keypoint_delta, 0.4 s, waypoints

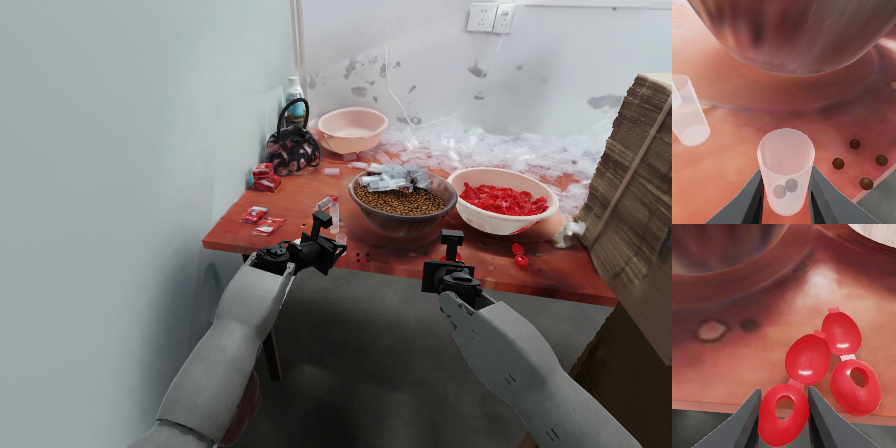R 241 546 577, 14 50 86, 99 0 -16, 29. L 2 537 656, 67 32 67, 70 1 -71, 27. Base. Camera 563, -1 58 81, 100 1 0

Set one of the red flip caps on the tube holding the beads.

R501500499508500500495500501 L500500500495500505505500495 B500500500
